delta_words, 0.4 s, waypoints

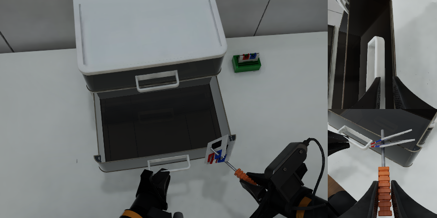R 176 712 142, -52 70 49, 72 4 69, 14. L 2 803 174, 42 42 81, 8 87 -49, 13. Camera 950, 0 92 39, 100 0 0

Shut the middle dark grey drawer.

R right 5 down 11 tipnear 1 cw 1 tipright 3 close 14 L right 0 close 5
